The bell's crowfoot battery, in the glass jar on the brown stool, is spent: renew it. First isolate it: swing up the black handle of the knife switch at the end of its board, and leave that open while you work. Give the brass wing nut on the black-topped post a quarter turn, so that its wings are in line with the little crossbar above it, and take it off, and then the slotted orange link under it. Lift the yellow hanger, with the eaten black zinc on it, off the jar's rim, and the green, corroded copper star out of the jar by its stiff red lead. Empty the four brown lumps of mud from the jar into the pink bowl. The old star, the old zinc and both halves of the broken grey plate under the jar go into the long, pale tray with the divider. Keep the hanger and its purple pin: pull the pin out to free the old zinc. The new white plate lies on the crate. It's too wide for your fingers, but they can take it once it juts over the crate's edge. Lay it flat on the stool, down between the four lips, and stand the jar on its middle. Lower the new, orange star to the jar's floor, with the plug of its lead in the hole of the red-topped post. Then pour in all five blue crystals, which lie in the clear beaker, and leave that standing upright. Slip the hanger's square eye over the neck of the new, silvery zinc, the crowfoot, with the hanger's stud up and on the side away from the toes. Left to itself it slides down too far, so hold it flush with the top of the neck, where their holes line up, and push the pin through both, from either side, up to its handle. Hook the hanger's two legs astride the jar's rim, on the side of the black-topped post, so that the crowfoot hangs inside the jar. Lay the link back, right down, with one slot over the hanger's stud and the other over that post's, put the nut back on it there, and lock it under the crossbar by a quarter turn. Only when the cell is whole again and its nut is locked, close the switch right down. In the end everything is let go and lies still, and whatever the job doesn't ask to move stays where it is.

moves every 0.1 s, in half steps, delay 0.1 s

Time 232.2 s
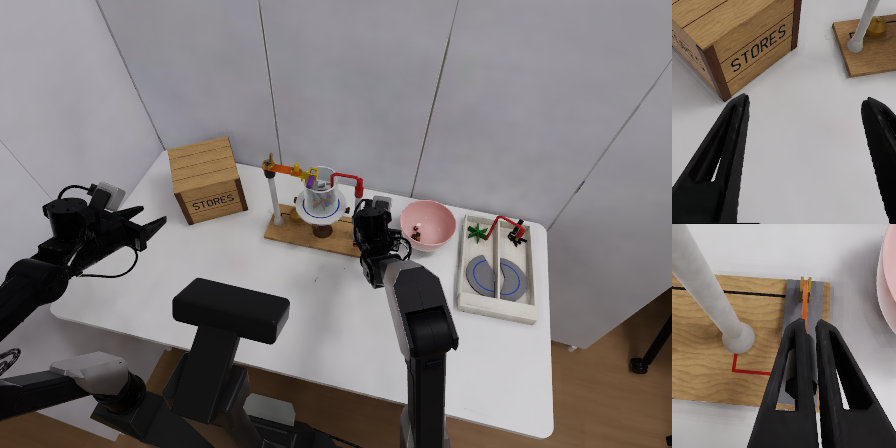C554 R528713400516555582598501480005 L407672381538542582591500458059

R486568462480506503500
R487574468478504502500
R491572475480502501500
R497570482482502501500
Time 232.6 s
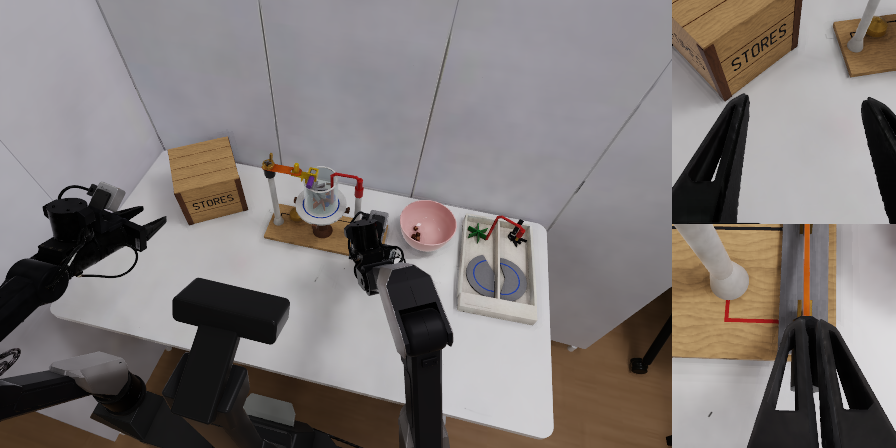C554 R527725394518565573597501475005 L407673381538542582591500458059

R498560486488502501500
R497550490492500500500
R498532492
R499532488491500498500
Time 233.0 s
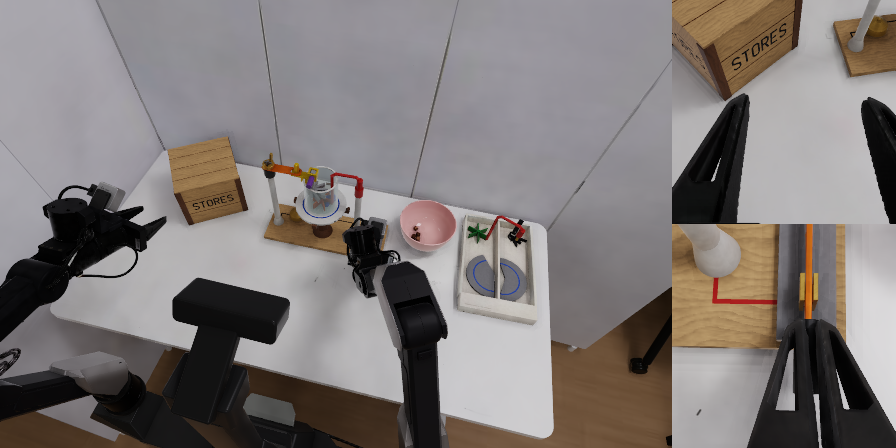C554 R526730394518567572597502474005 L407673381538542582591500458059

R500532485491500498500
R500532485491500498500
R500532485489498499500
R500532484489498499500
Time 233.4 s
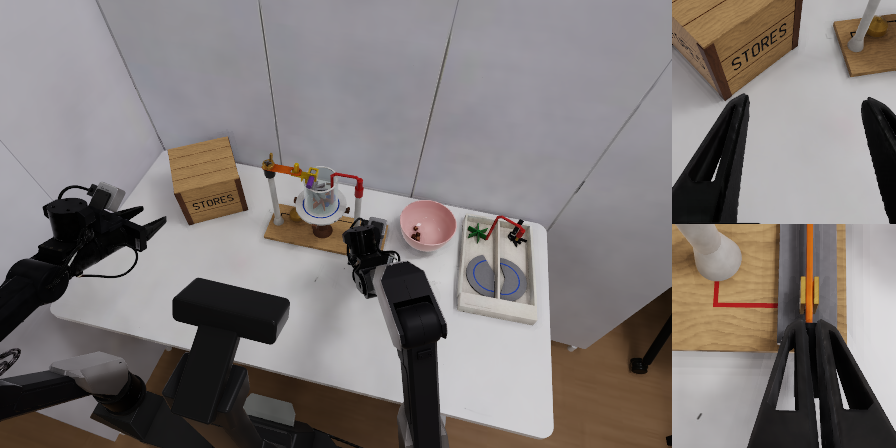C554 R527730395518566573597502474005 L407673381538542582591500458059

R498532484489500499500
R498532484489498499500
R500532484489498499500
R496504485492498500500
R494478485492498500500
R494452477494498500500
R491430475
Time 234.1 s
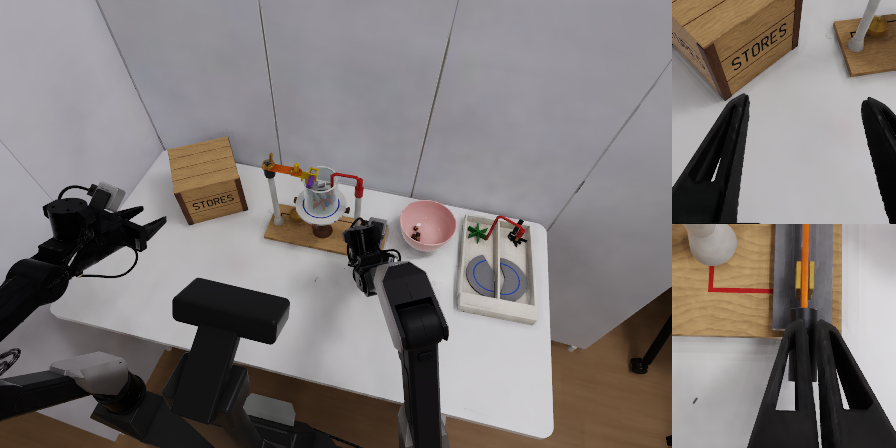C554 R527729392518570569597499475005 L407673381538542582591500458059

R504412460511498501500
R518406444515496500500
R535406429516494498540
R540402425518494499540
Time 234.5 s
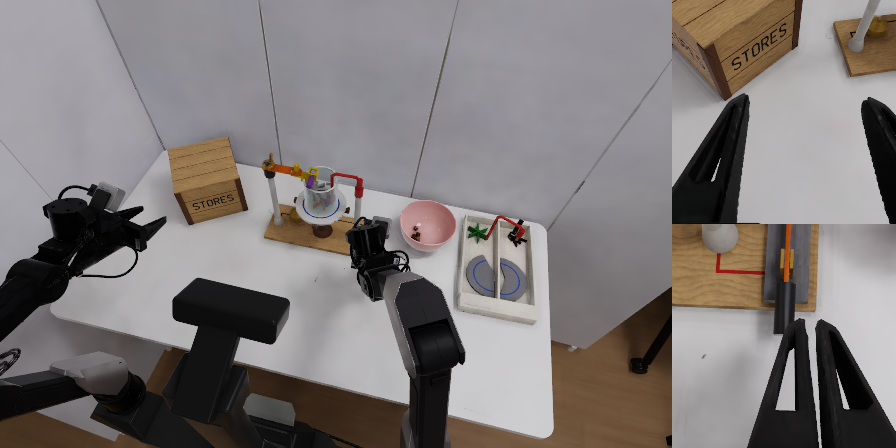C554 R529715382517567572598499479018 L407673381538542582591500458059

R548402421521496501540
R548400421523496500522
R549402419522496498510
R549402419522496498500
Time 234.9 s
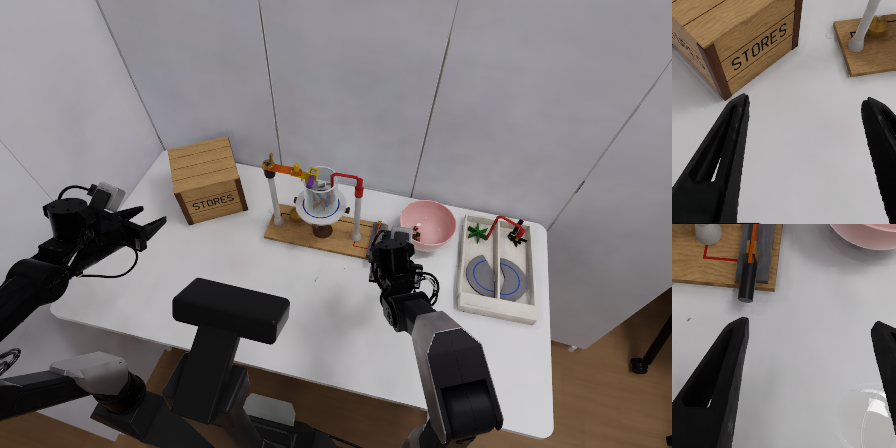C554 R537700368513559579599499484058 L407673381538542582591500458059

R549404419523496500500
R551404418523496500500
R552402416522498498500
R554402415522498498500
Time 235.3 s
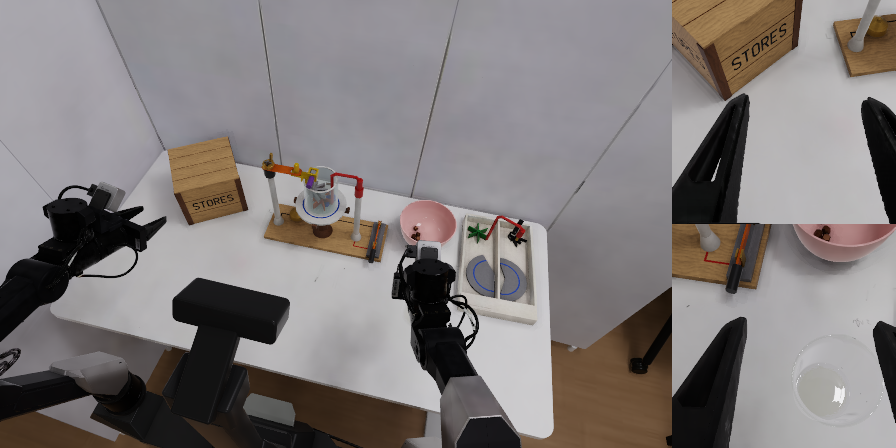C554 R545685353508552585600500490059 L407673381538542582591500458059

R544416433520500499500
R542432446518506497500
R523464469510504497500
R513484486506504498500
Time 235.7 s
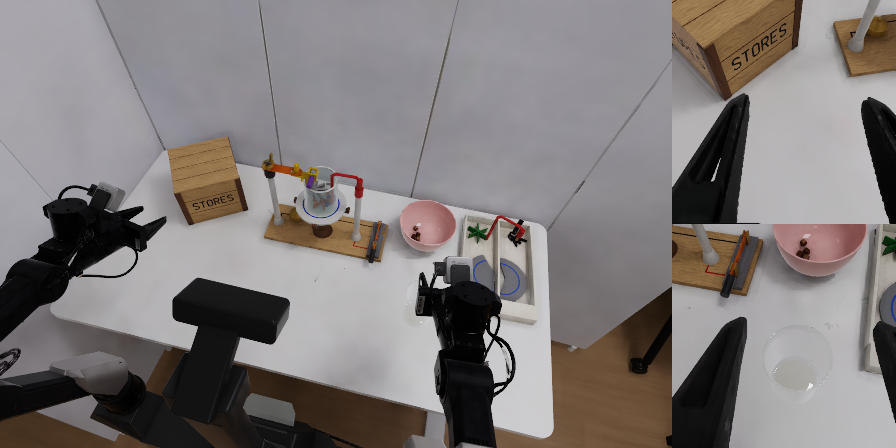C554 R551674344507544590600500492059 L407673381538542582591500458059

R503494495
hold
hold
hold
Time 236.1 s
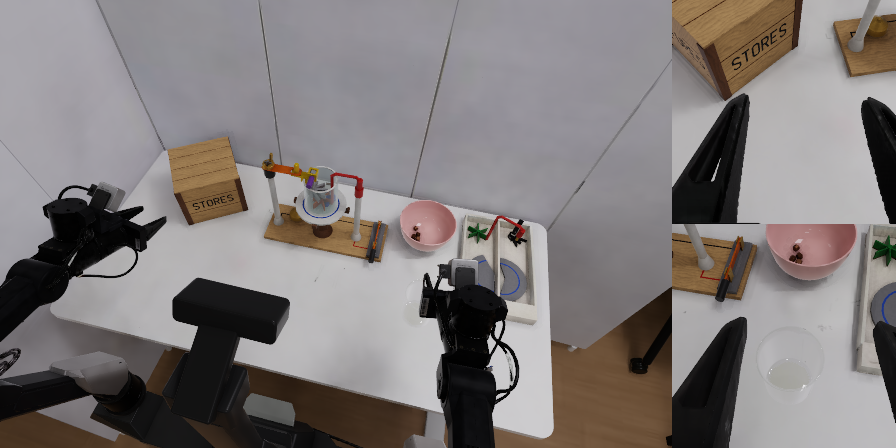C554 R552673343508543590600500491059 L407673381538542582591500458059

hold
hold
hold
hold
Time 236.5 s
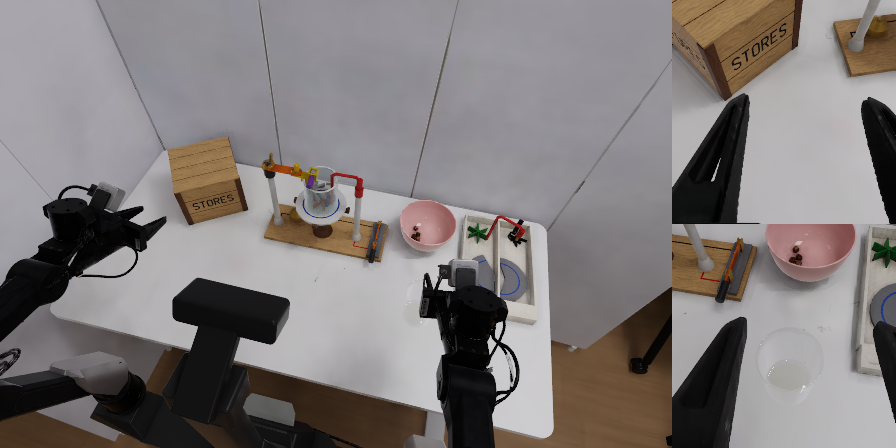C554 R552672343508542590600500491059 L407673381538542582591500458059

hold
hold
hold
hold
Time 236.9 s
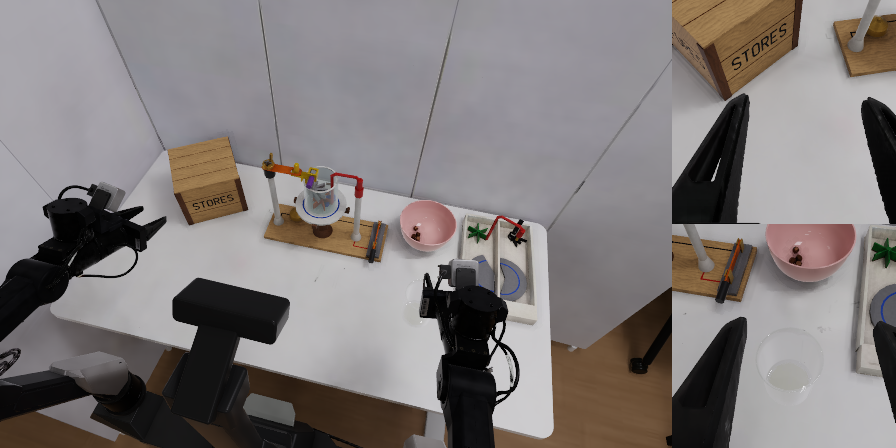C554 R552672343508542590600500491059 L407673381538542582591500458059

hold
hold
hold
hold
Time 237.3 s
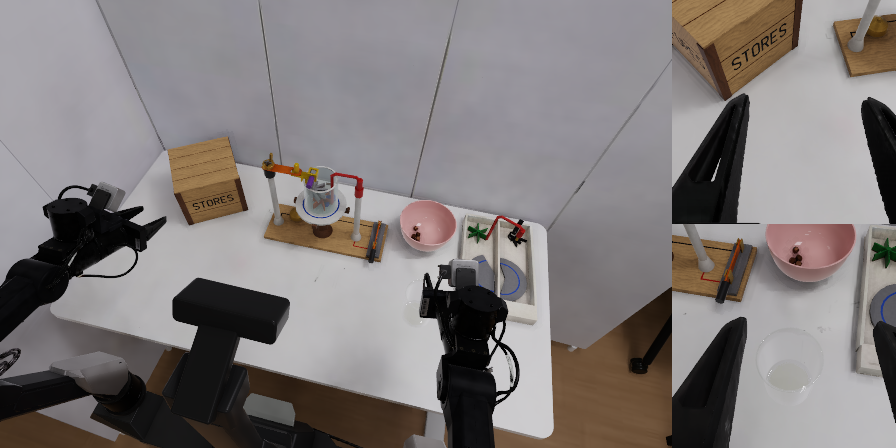C554 R552672343508542590600500491059 L407673381538542582591500458059

hold
hold
hold
